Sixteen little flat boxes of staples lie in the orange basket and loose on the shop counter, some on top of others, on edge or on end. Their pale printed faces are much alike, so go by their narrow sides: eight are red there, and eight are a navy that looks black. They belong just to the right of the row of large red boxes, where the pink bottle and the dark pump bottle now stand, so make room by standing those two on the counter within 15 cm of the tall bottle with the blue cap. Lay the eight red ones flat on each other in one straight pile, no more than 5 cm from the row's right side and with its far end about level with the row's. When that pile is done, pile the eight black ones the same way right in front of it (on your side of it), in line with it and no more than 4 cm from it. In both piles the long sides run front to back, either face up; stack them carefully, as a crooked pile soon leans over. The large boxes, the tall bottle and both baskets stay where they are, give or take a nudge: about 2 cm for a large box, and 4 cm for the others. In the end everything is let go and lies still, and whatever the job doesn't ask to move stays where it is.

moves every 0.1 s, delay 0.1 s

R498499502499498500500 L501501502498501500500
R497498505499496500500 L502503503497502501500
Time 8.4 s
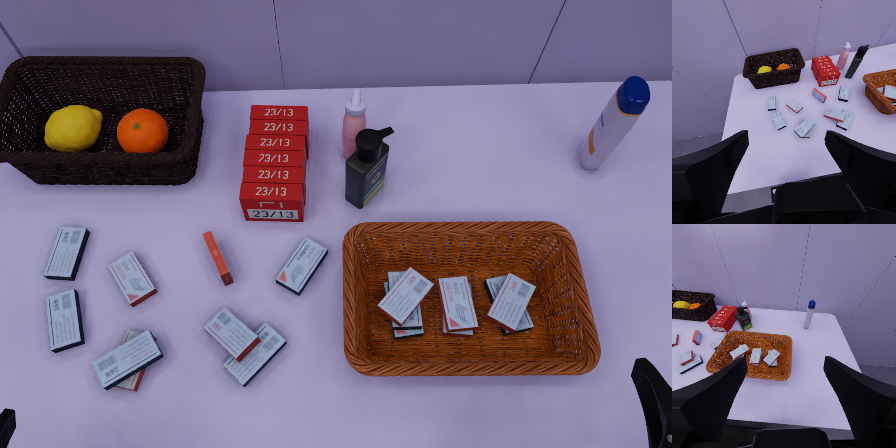C561 R571604274493548587599495511100 L421617268500562578598515488100

R492501512495492499500 L505510507491505503500
R488504519491488498500 L508517511485508504500
R482509531489485494500 L512525516480513505500
R476513541489483491500 L515531520476516506500
R470518551494483488500 L517536522476519506493
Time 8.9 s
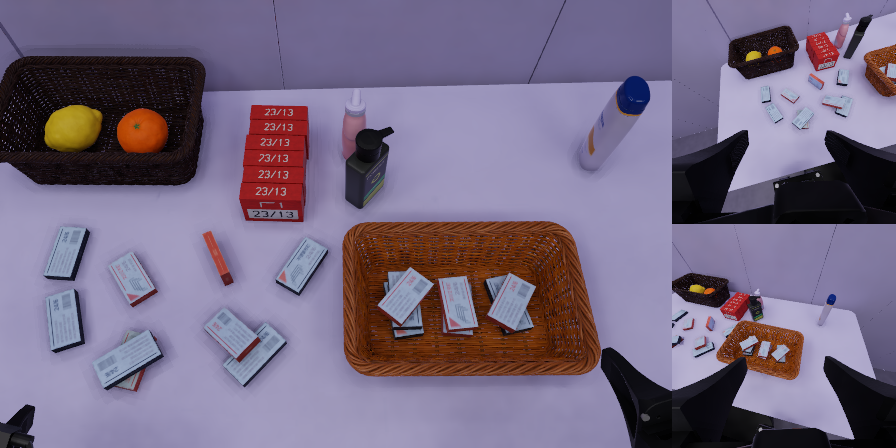C561 R566607281481559579596495527100 L424623271503576565595517475100

R465523557498483486500 L517538524478521506493
R461527559503485486500 L518539524481524504487
R462529560506488486500 L520540525484525503491
R463529560507488491500 L520541525486526502487
R462529558506487496500 L519542526488525502491
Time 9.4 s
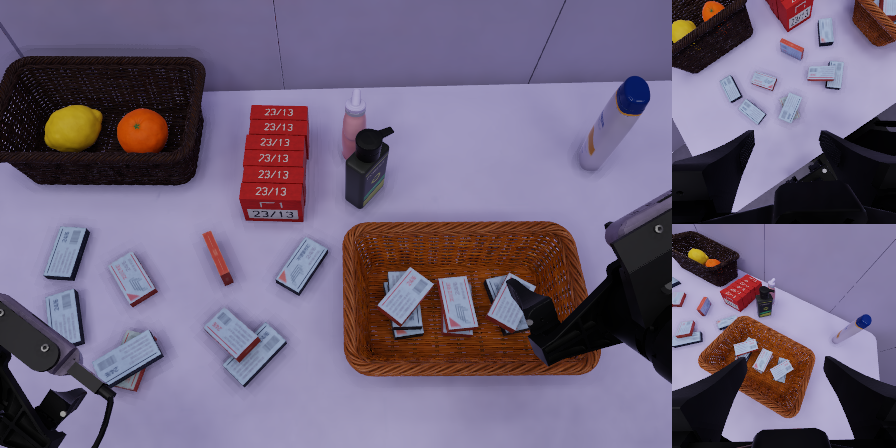C561 R552618303477565572586480546100 L430638281512592537580512442083

R461530556504486502500 L519542525490524502487
R461530556502486506500 L518541525491523502491
R460527557501486511495 L514537521492518502487
R460525558501486514495 L511533516492513502491
R460526556499486516500 L507526509495507501494
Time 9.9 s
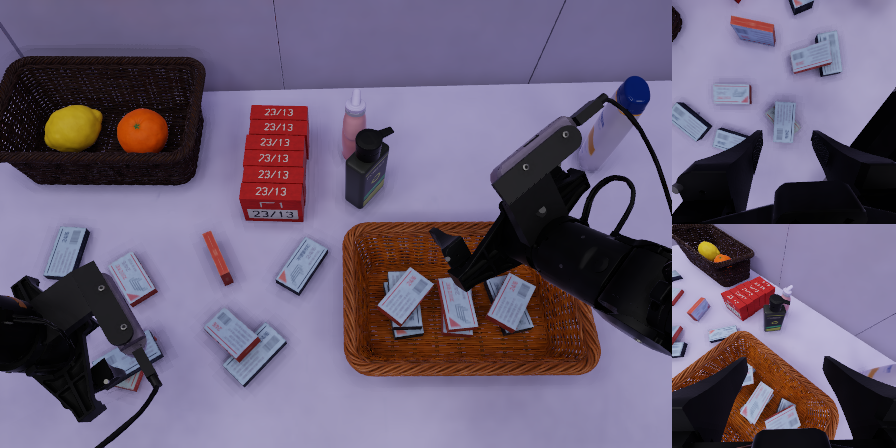C561 R537633326462564567577482561097 L437655289517597515557503418062

R461527553498485516500 L504521504497503500500
R466525545498487513500 L503513502
R470522537498488511500 L502507500
R478516525499493507500 L502504498
R484511516500496504500 L502503497
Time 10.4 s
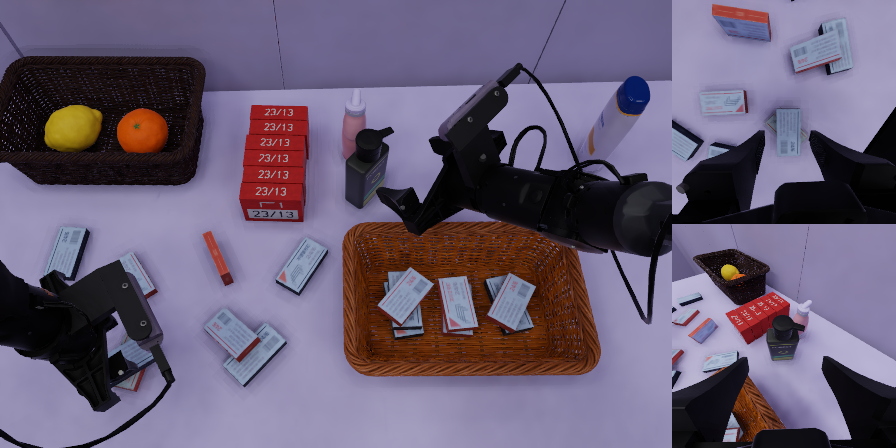C561 R523644345441557557568498573095 L438661292517598512553501415059

R491506508 L501503497
R496502505 L501503497
R497499503 L501502497
R497498503 L501501497
R497499502 L500501498
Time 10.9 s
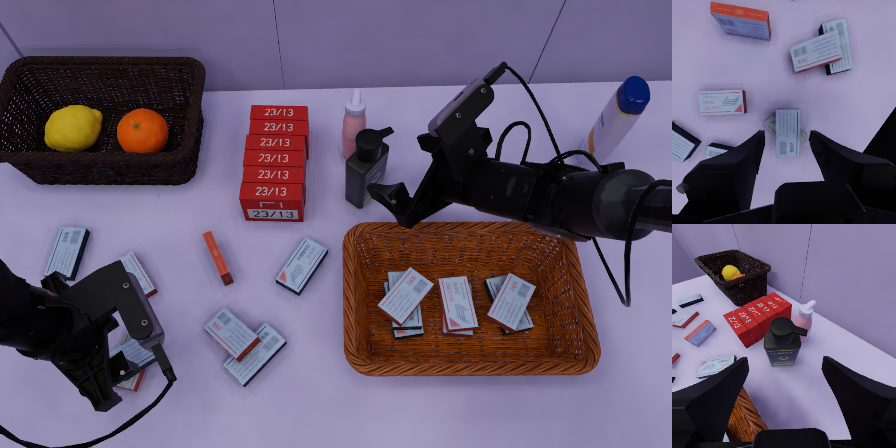C561 R521646347439557555567500574095 L438662292517598511554500416059

R498499502 L500501498
R498499501
hold
hold
hold
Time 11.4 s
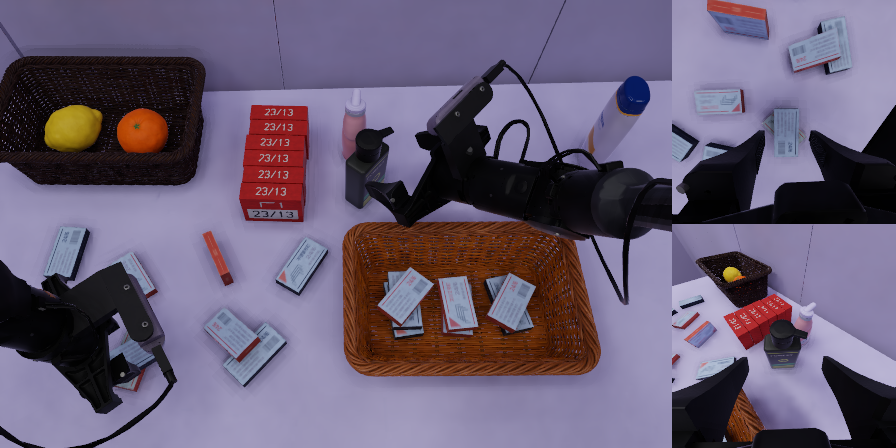C561 R520646348438556555566499575095 L438662291517598511554500416059

hold
R497503502 L500504500
R494506504499499500500 L500508500501499500500
R486513510499498499500 L500516500501499501500
R479519515498497499500 L500522500
R477522516498497499494 L500519501500500502495
R480523516498497499494 L500513502500500502495
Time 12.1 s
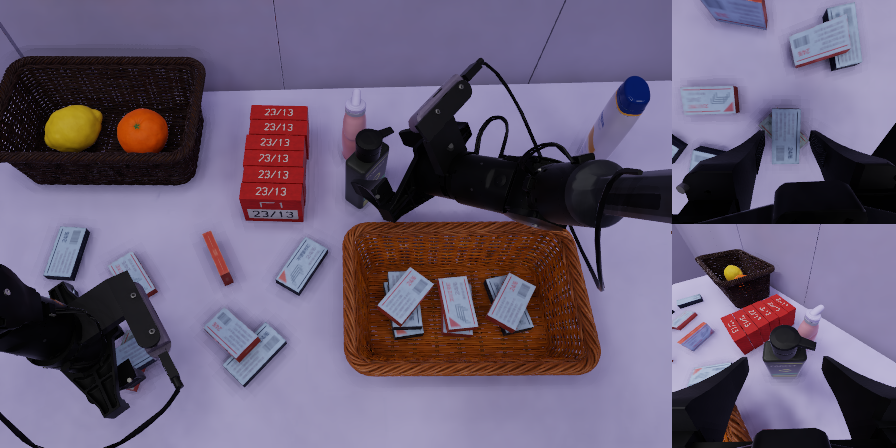C561 R514650352436556553564499577094 L438667291516598511555500416058

R488518512499499499492 L500506502500500501492
R493513508499499498495 L500503501500500500494
R497507503499500498489 L500501501500500500492
R500503502500500498491 L500501501500500500494
R502503501499501499487 L500500501500500500486
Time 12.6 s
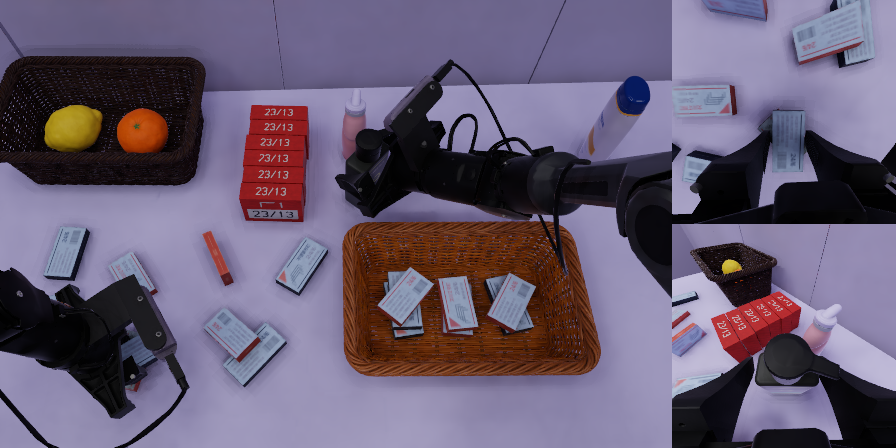C561 R509655356435556551562500579079 L438670291515598511555501416045

R503503500499501499491 L500500501500500500489
R503503500499501499478 L500498501501500500494
R503503500499500499482 L500496502502500500500
R502503500499500499490 L500490502505500500500
R502503500499501499491 L500484502508500499500
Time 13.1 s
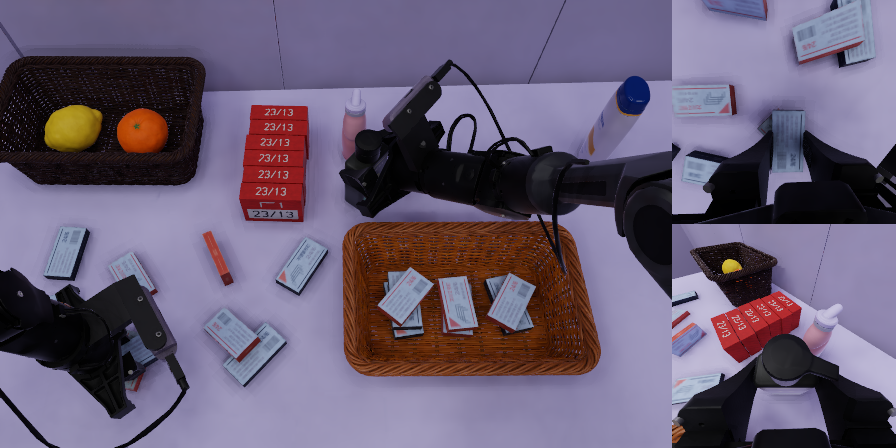C561 R509656356435556551562500579061 L438670291515598512555501416035

R502497500500501499491 L500484501508500499500
R502492500 L500487501506500499500
R502486499 L500492501504500499500
R502481499 L500495501
R500482500 L500497501
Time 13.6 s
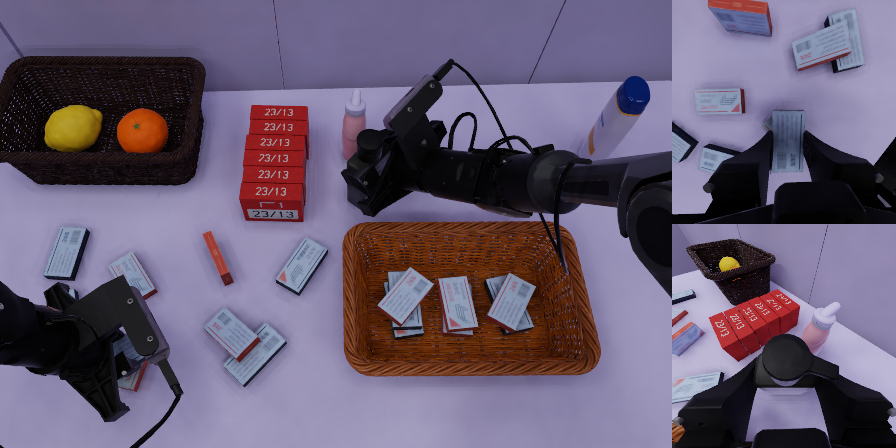C561 R510656356437558551563500578060 L438666291516597519555507417035

R497482500503499502490 L500497501
R496484501503499502490 L500497501
R496485501503499502490 L500497501
R496485501503499502490 L500498501
R496485501503499503490
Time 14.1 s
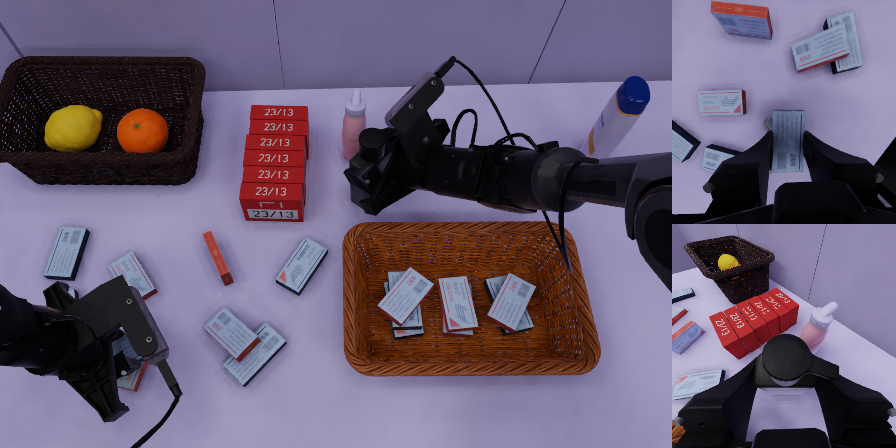C561 R510654356438560551563500578060 L438665291517597520555508417035

R496488500503499502490
R497492500
R498496499
R498499499
hold
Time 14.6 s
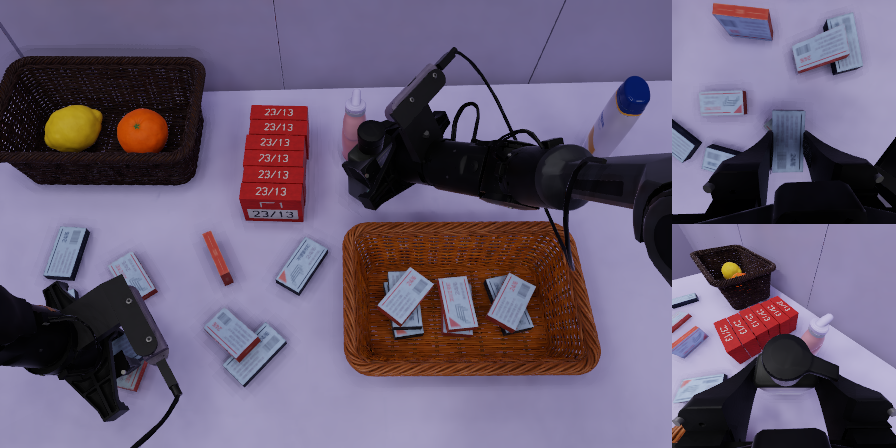C561 R510651356436557552562498578060 L438665292517597520555508417035

hold
hold
hold
R505501500499502500490 L504497501501500500500
R510501501499503500490 L508493502503500500500
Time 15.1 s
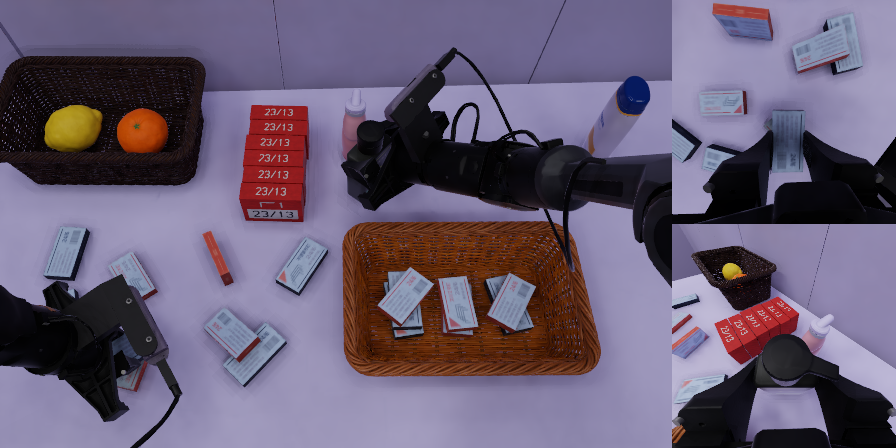C561 R509651356436557552562499578060 L438665292517597520555508417035

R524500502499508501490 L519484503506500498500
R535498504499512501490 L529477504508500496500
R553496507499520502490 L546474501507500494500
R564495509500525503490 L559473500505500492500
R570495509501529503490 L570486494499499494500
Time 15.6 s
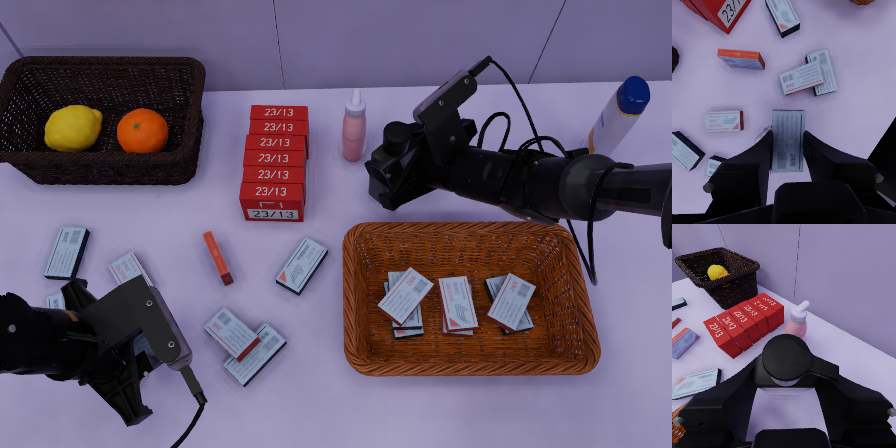C561 R520651356443557559573501569060 L449658291521594526554511416035

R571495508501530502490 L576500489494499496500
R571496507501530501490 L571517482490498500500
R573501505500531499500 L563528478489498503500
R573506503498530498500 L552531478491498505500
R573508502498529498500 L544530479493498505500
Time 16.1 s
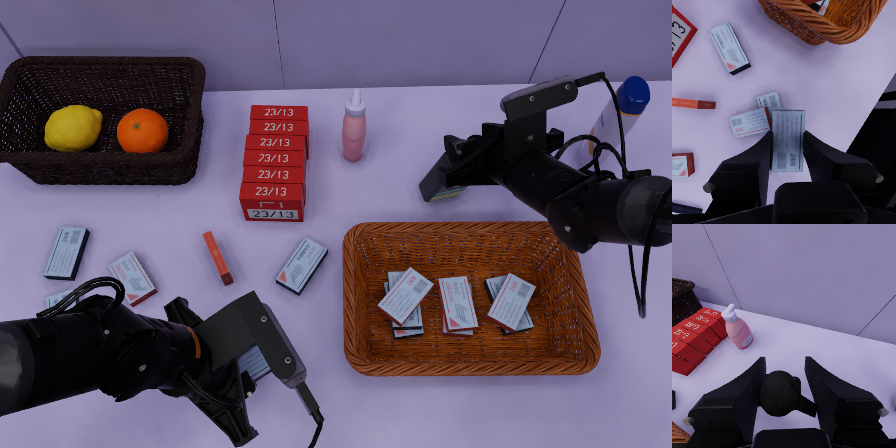C561 R547646360470552580594502534050 L476662283521596516553502415035

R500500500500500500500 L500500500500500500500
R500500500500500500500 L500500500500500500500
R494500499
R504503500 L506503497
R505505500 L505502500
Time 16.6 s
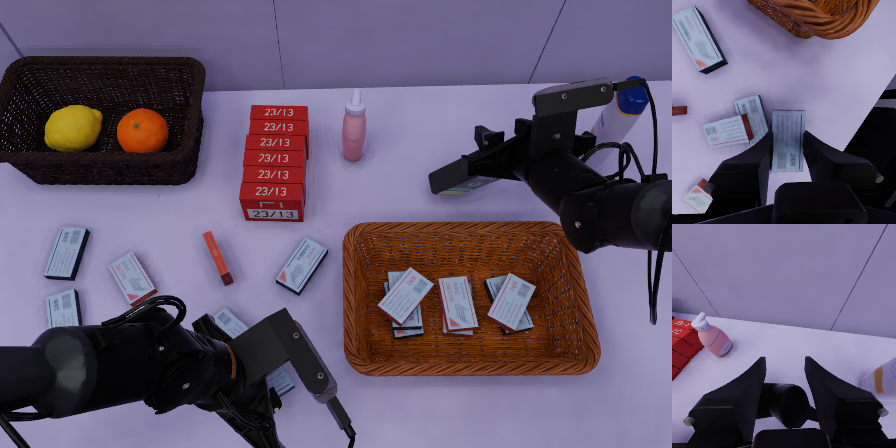C561 R555644361480550584597502522050 L480666280518598512553501415035

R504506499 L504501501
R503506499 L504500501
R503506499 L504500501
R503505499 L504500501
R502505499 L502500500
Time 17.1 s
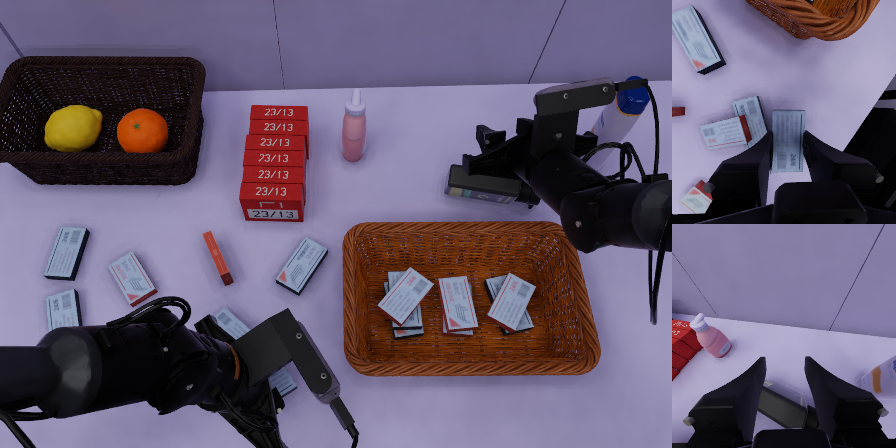C561 R555644361480550584598501522050 L480666280518598512553501415035

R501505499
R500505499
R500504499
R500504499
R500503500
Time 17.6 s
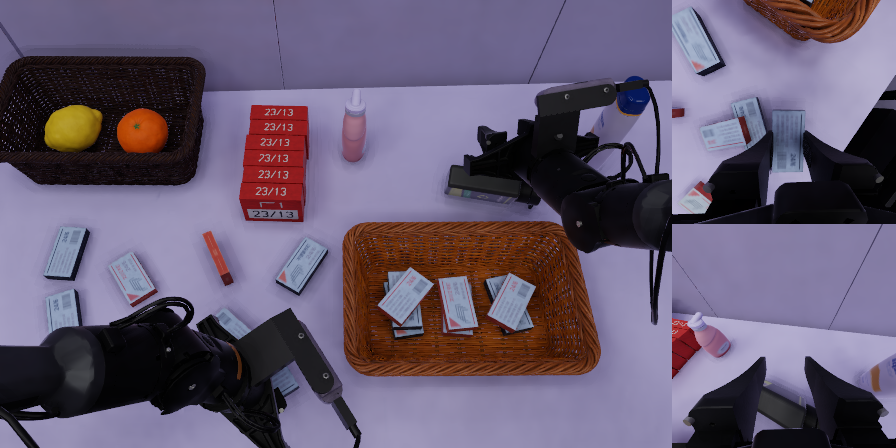C561 R556645361481551584598501521050 L481666280518598512553501415035

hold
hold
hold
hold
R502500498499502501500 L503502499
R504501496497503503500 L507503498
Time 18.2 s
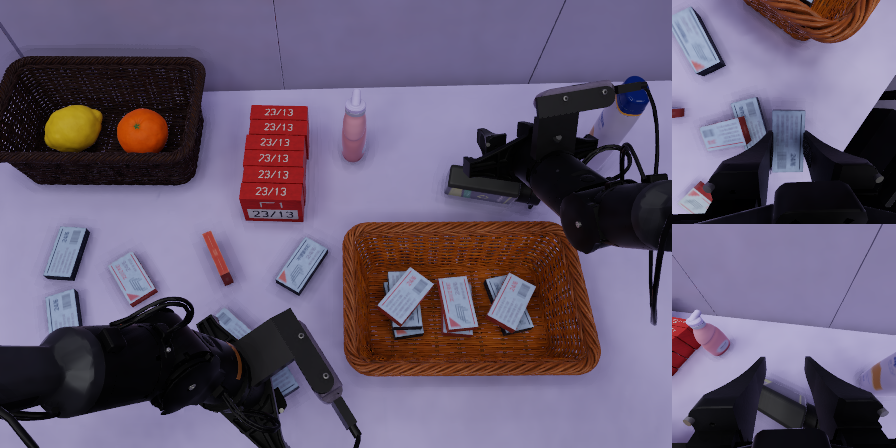C561 R556646361481552583598502521050 L481666280518598512553501415035

R505501495493507507500 L517507495499500500500
R505500494490512511500 L524510493499499500500
R505498494486518517500 L520515495499498501500
R504496495483522521500 L513518498
R502496495481525525500 L506516501
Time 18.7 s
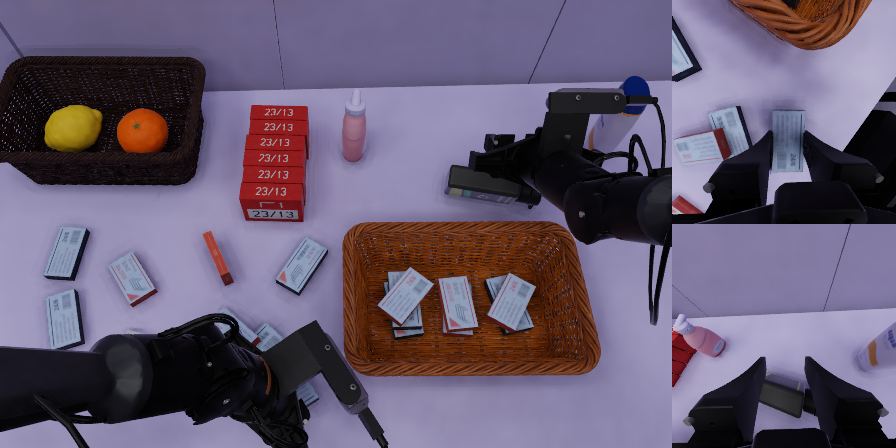C561 R559648359487561578599514506050 L487670278516598510554500416035

R500497495479527527500 L504512502
R500498494479529527505 L504505502
R500499494478530527505 L503502501
R500499494478531526508 L502501501
R501501494477532526506 L502501501
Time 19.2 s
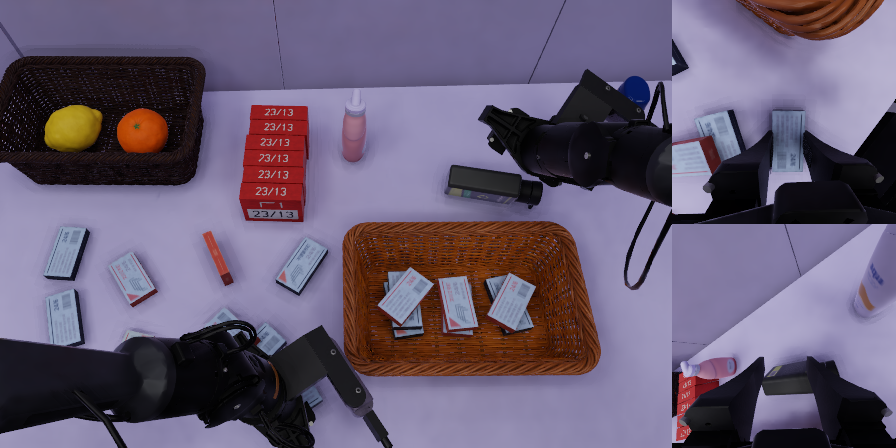C561 R560648357490578562582542461055 L488674278515598511554501416035

R502504492476532525508 L502501501
R502506491476532525505 L502501501
R500506491475531525508
R500505492475531525506
R499504492474530525508
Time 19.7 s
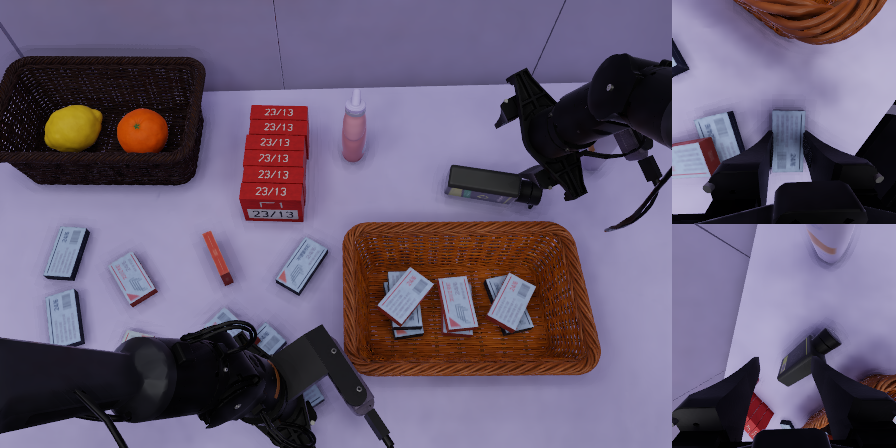C561 R561649356483590540540543419068 L488674278516598511555500416035

R498504491473529525506
R497504491472527524508
R496504491472525523505
R496503491475521520507
R495502492479517517505
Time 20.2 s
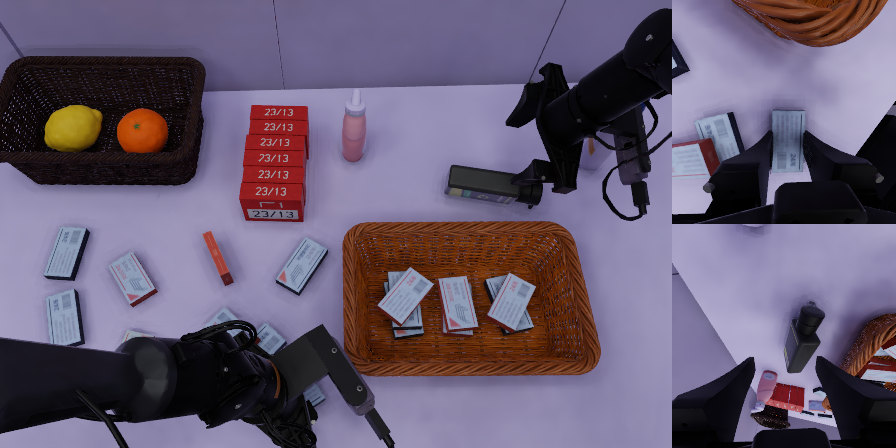C561 R562651355465592517495517402080 L488674278517598511555500416035

R496506494486511510500
R496510496492506505500
R497508497496502502500
R497504498
R498500498
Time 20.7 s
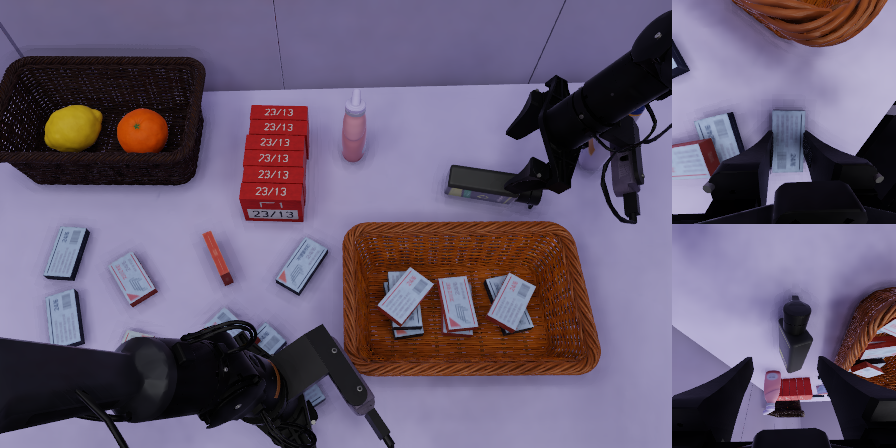C561 R561654353457590509482501402083 L488674278517598511555500416035

R498499499
R498499499
R498499498
R498499498
R498500498
R499500498
hold
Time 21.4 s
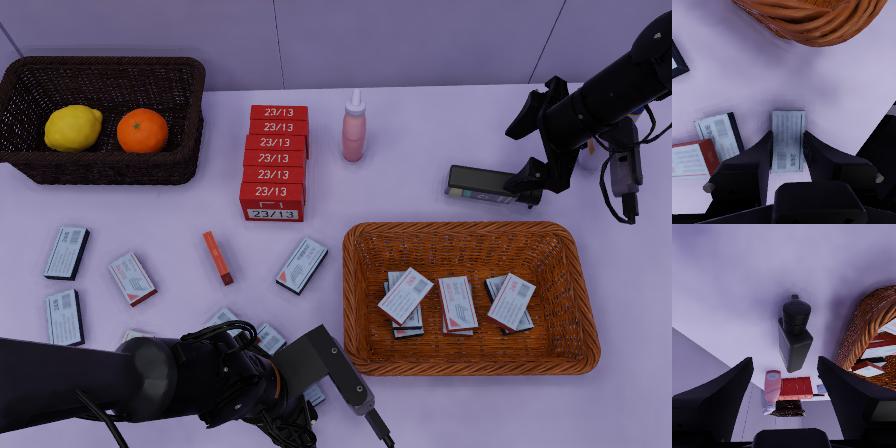C561 R561654353457590509482501402083 L488674278517598511555500416035

hold
hold
hold
R499504500 L499500499499500501519
R498507499 L499500499499500501519
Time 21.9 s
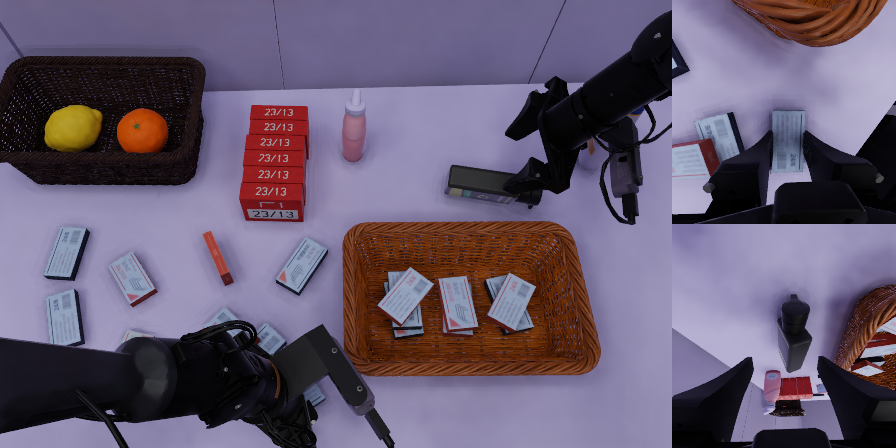C561 R561654353457590508482500402083 L488674278516598511555500416039

R496517499501500499500 L500499500499500500511
R495527500
R496531501502500498494 L499494499
R497530501502499498494 L499488500
R498522501501499499485 L497475501502499497500
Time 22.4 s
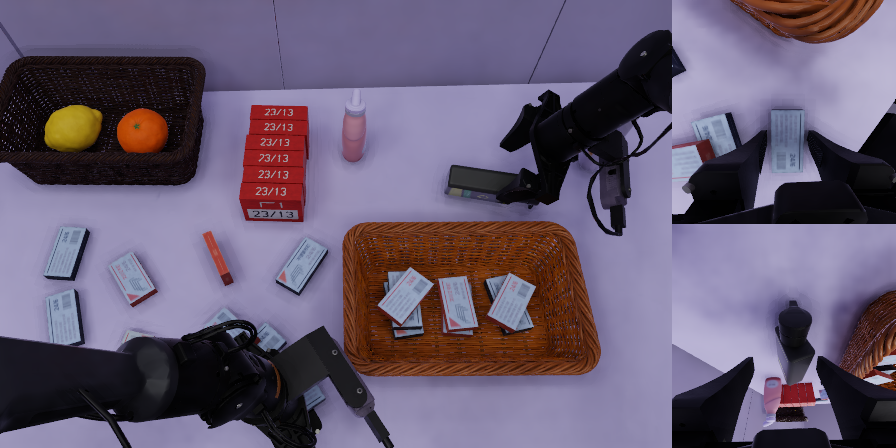C561 R560661353457590509480500402080 L488674278516598510554500416053

R499516501501499499488 L497462503505498493500
R499510501501499499477 L483453508509494488500
R499507501501499499482 L469449512511489484500
R499505501501499499483 L448459519512481484500
R499505501501499499491 L435470524513474485500
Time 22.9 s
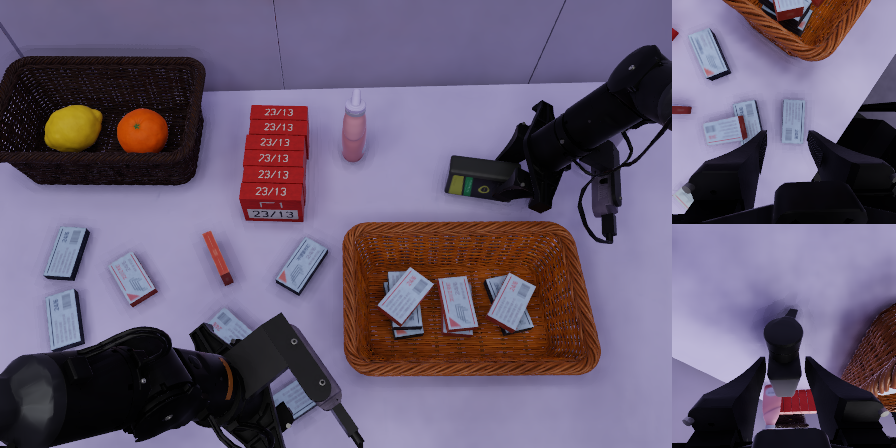C561 R560665353458590509480500402048 L481659279527594520560500420053

R499505500501499499477 L426486527511468488500
R499505500501499499481 L423496527510465491500
R499504500500499500490 L425508526505463496500
R499504499500499500491 L428515525501462499500
R499498498500499500491 L447520519497471501505
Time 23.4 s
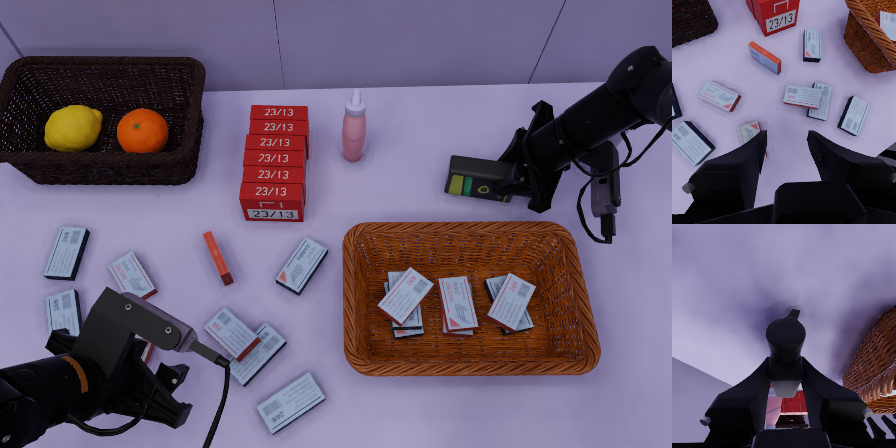C561 R560665353458590509480501402033 L449657288521589542590500456053

R499492499 L464524514494480502505
R499486498 L483519508496490501500
R500481499 L493513505499496500500
R500482499 L499505505
R500483500 L500502504
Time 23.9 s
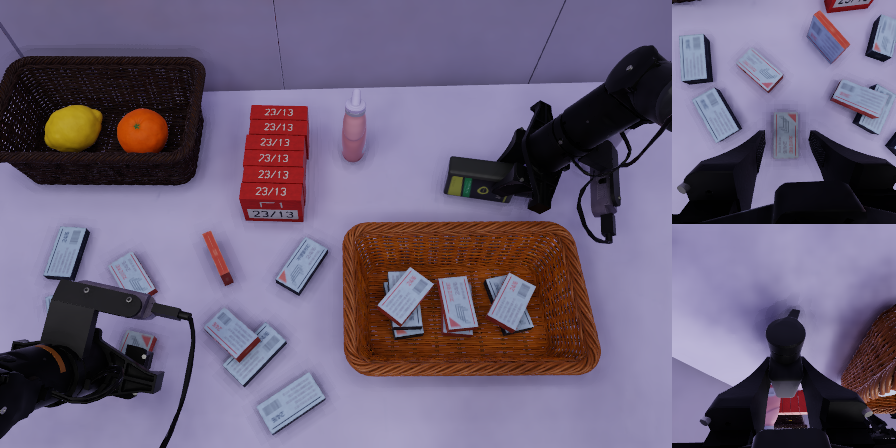C561 R560665352458590508481500402033 L437665291509592539597500477058

R501484502 L500500503
R501485503 L499499502
R501485503 L499499502
R501485503 L500499502
R501487503 L500499502
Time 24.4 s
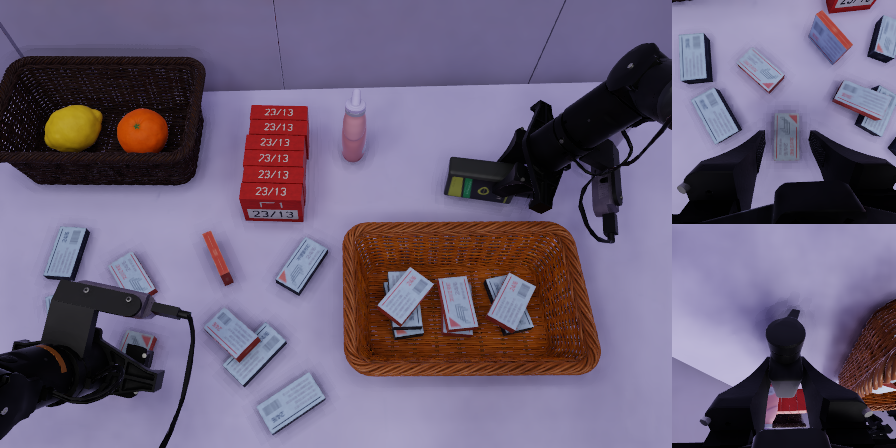C561 R560664352458590508481500402033 L437666292509591540598500478058

R501491503
R501495503
R501497502
hold
hold
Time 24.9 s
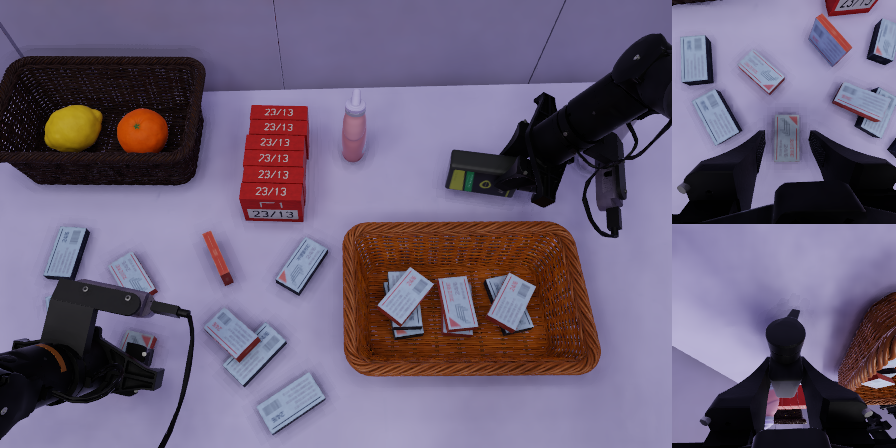C561 R560661353458590509481501402033 L437666292509591540598500478058

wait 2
R502498500503500500490 L500502500
R503496500505500500490 L499504499
R506492500513498499490 L500510499
R510490501519497498490 L500514500
R513487503526495494490 L501515501
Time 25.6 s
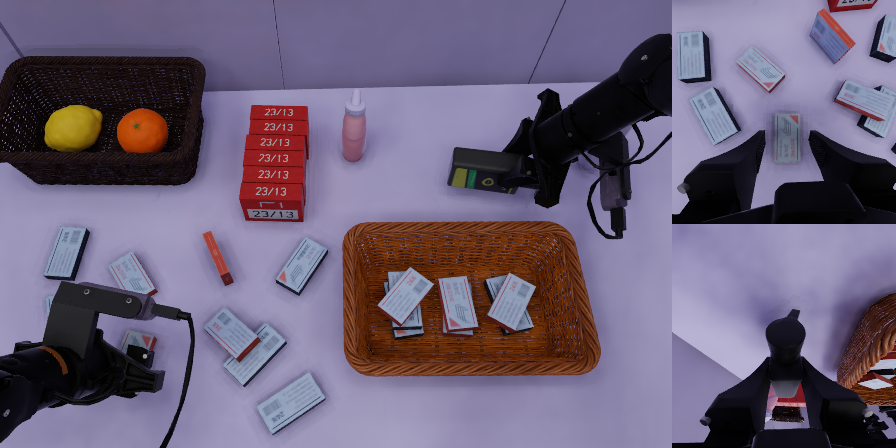C561 R560658352458590515483508402033 L437668292509591540598499478058

R515485506532494489490 L501514501
R515485507533493483490 L500511501501501501495
R516486508533492479490 L499508501500501501495
R516487509530491475490 L499504501500500501492
R514488510527491471490 L500502500500500501495
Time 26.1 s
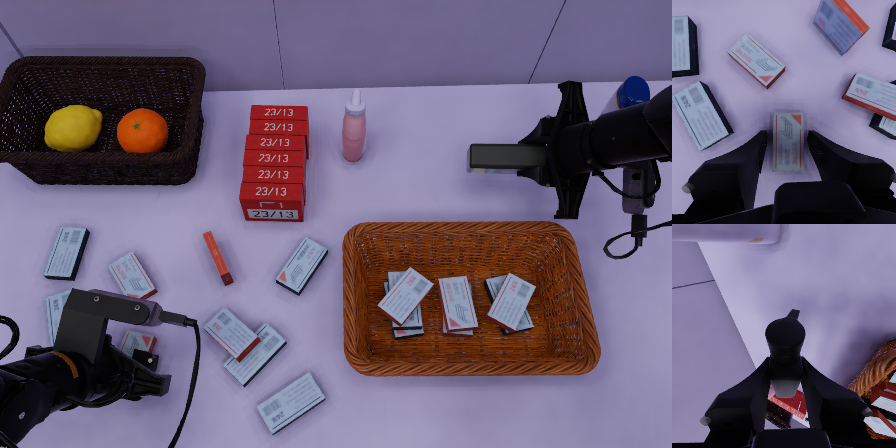C561 R566651353470583547498549413033 L437673292509591540598500478052

R514490511523491468490 L500501500500500501492
R515490511521492466490 L500501500500500501494
R516492512518492464490 L500501500500501501486
R517493513516493462490 L500501500500501500489
R517495515513493460490 L501498501501501500494
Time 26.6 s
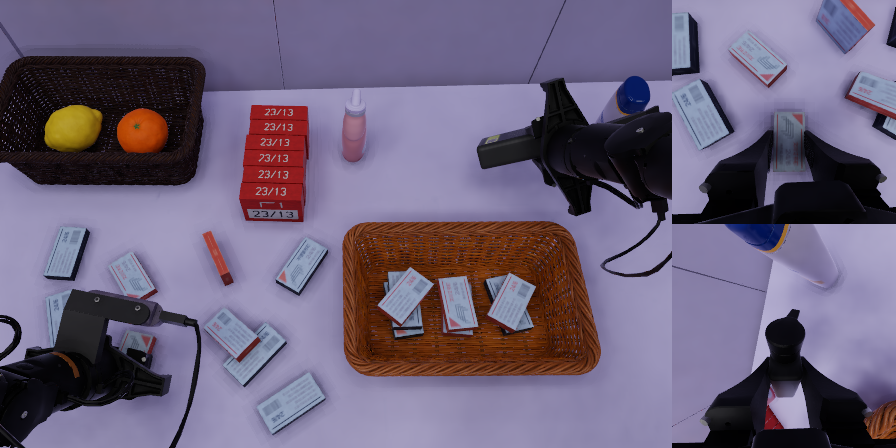C561 R569647358494573568535566433033 L437673292508591540598500479037

R516497515510494459490 L501495501502501499500
R516503514505496458490 L500489501505500499500
R515506514502497457490 L501483501507500498500
R514507516500499457490 L501484501507501498500
R513507516499500458490 L500487501506500498500
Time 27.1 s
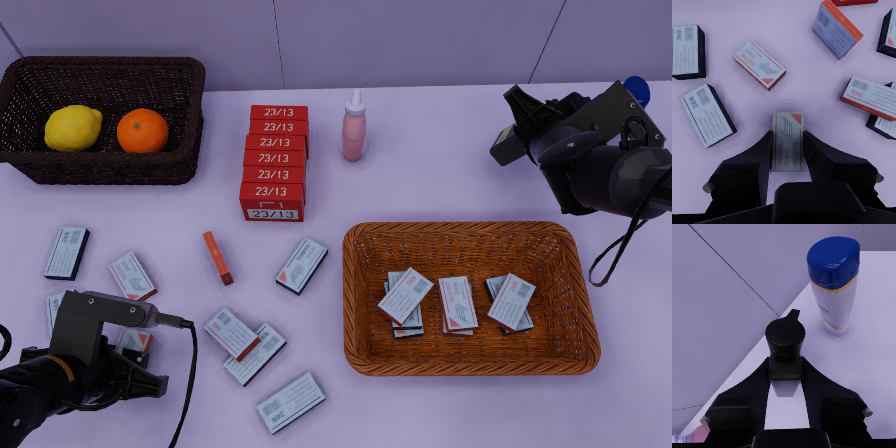C561 R572646364522561576571544445033 L437670292510589544598500478035

R512509513497502462490 L500492501504500499500
R511510509495502466490 L500495501
R510513505495503473490 L501496502
R509515502496503479490 L501497502
R508513500498502486490 L501497502
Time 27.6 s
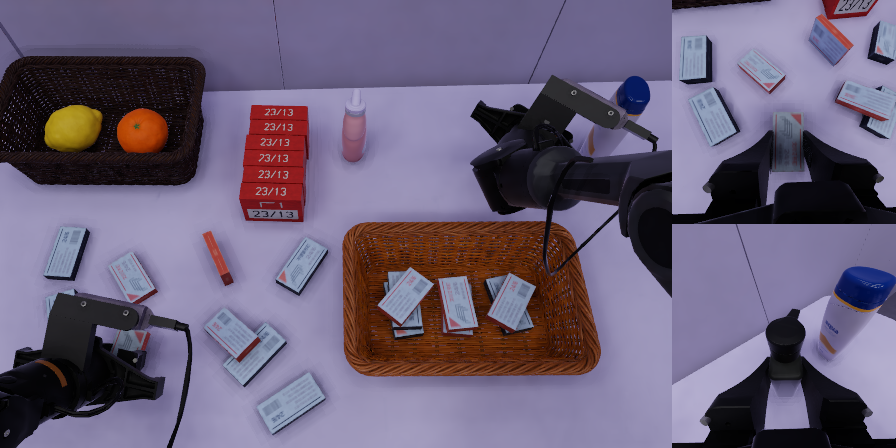C561 R573651369544551574583509445033 L437668292510588547598500478035

R507510499499502491490 L501497502
R507504500500501494490 L500497501
R506501500501501495490 L500498501
R506501500500501495490
R506501500500501495490
